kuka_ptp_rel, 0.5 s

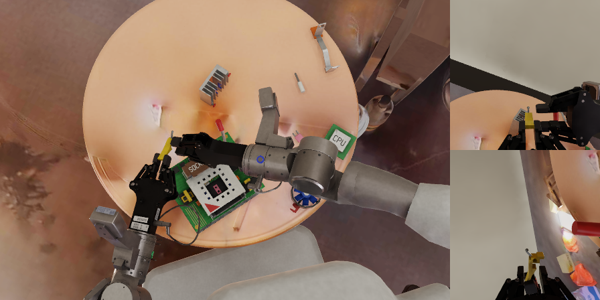R joints 10 36 -54 -95 129 9 -6, 382 35 245, 48 81 -34, -39 -15 -91, 21. L joints -4 42 71 -90 -43 -43 17, 367 73 246, 85 -52 -2, -49 -81 33, 11. Camera 113 32 1304, 22 -7 -97, -30 -95 0

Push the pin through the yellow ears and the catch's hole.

R: PTP_REL {A1 0.13, A2 12.60, A3 6.17, A4 -15.50, A5 -8.32, A6 -3.14, A7 -16.14}
R: GRIP(21.1)
L: PTP_REL {A1 -5.05, A2 8.02, A3 1.76, A4 -14.94, A5 1.11, A6 23.94, A7 3.18}
L: GRIP(0.0)
